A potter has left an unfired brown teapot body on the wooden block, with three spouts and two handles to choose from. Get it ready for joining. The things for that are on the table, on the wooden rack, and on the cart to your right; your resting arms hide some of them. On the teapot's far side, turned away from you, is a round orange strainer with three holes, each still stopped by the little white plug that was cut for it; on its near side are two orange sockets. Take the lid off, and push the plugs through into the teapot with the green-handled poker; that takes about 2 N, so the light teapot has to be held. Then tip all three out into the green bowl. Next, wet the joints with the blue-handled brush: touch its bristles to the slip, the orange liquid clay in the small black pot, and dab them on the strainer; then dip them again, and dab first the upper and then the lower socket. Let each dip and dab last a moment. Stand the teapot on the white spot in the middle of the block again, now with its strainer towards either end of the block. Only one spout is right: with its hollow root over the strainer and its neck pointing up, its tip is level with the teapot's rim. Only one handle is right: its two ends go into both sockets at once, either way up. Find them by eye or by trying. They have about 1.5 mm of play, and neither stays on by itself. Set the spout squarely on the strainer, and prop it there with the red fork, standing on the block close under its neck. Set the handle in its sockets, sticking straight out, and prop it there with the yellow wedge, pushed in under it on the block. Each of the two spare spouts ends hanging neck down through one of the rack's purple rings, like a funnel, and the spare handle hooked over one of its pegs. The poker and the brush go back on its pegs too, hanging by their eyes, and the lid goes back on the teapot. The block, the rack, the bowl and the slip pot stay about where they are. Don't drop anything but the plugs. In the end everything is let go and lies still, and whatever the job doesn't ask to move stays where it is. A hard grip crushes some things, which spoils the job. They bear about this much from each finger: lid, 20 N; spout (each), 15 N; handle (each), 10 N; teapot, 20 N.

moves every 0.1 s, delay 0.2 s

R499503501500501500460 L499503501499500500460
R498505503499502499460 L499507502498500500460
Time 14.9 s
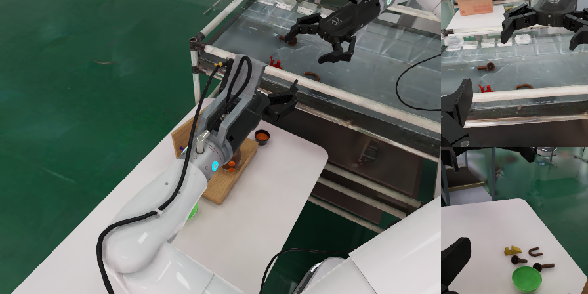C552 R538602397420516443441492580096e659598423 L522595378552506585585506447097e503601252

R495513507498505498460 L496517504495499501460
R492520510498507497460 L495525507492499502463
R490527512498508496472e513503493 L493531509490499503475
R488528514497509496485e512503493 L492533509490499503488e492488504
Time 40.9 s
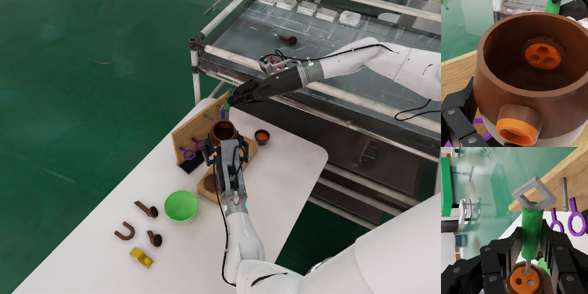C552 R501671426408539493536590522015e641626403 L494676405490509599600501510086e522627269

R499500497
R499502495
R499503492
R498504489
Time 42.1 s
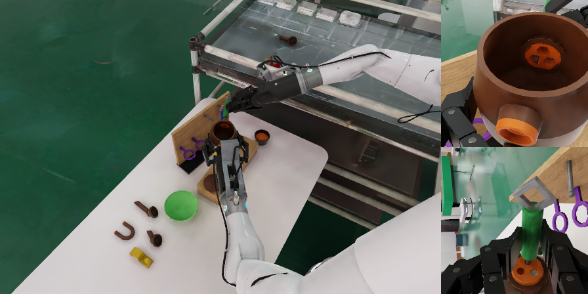C552 R499672421408538492536591522015e641627400 L494676405490509599599501510086e522627269

R502496512e501493510
R504500505
R507501501
R508501498
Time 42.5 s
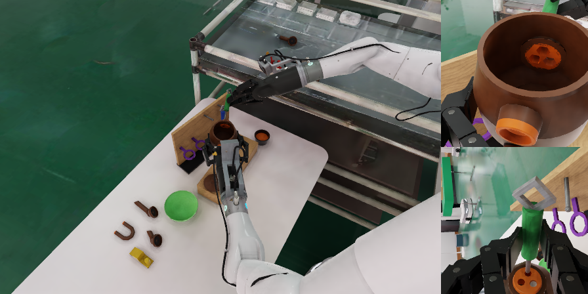C552 R500670426408538493536591522015e641625403 L494676405490509599599501510086e522627269

R508501498
R505500499
hold
R500499500
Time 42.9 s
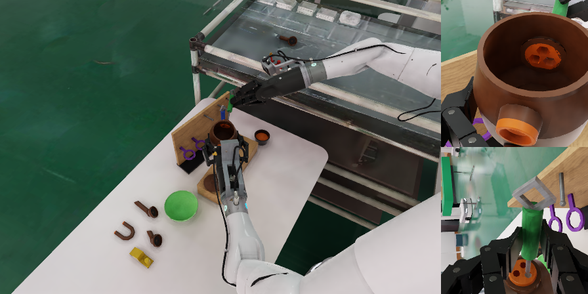C552 R503671425408538492536591522015e644625403 L494676405490509599599501510086e522627269

R499500499
R499502495
R498503492
R498504488
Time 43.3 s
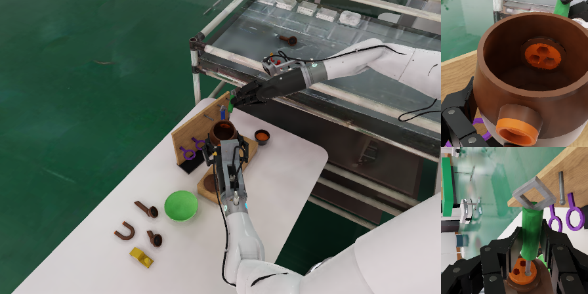C552 R503671425408538493536591522015e644626402 L494676405490509599599501510086e522627269

R498504487
R498505486
R498504491
R500500500
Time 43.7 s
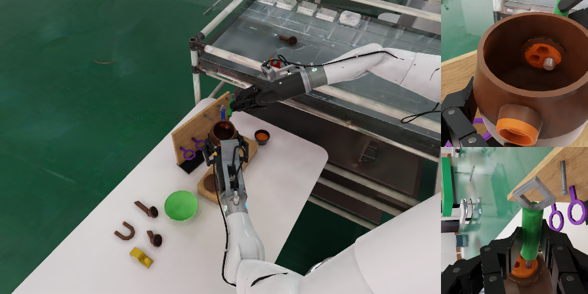C552 R502672421408538493536591522015e645627401 L494676405490509599599501510086e522627269

R501498505
R502495514
R503494518
R503495515
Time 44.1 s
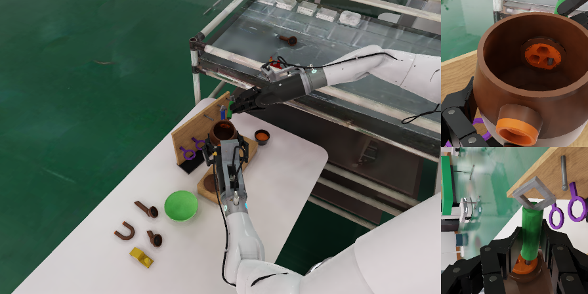C552 R502672421408538492536591522015e645627400 L494676405490509599599501510086e522627269

R501496511
R500496510
R500495511
R500496509
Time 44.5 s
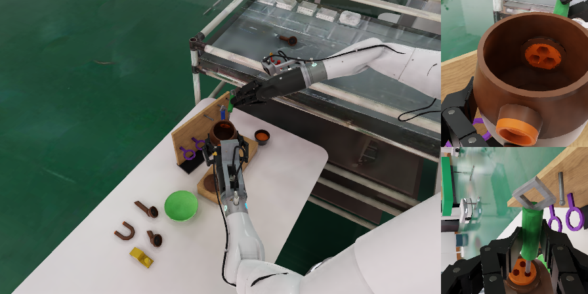C552 R503671426408538493536591522015e644625403 L494676405490509599599501510086e522627269

R500496508
R500497505
R500498505
R500497506
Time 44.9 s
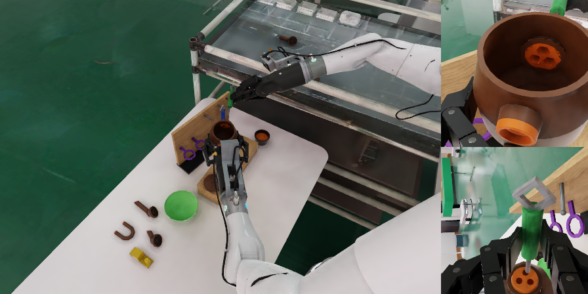C552 R503669429408538493536591522015e643624405 L494676405490509599599501510086e522627269

R500497506
R500498504
hold
hold
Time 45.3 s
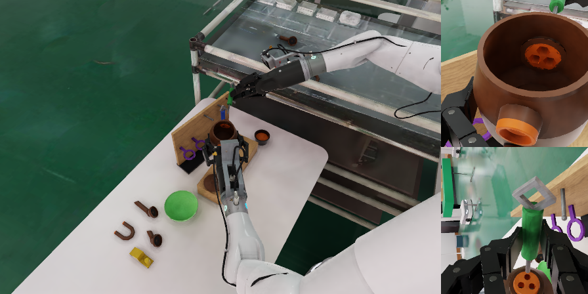C552 R503668431408538493536591522015e642623406 L494676405490509599599501510086e522627269

hold
R500501501501500500490 L499500499501499499500
R501502501503500500490 L498501498501498497500
R503506501507500500490 L493506493501495494500
R504510501510500500490 L489509490501493491500
